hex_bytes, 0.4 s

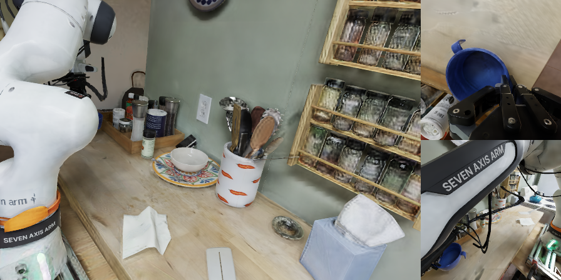R -492 412 1097, 16 98 -8, -86 18 47, 7. Camera 495, 7 37 93, 98 -17 0

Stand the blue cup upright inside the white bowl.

8017FC7FC800800800FFF
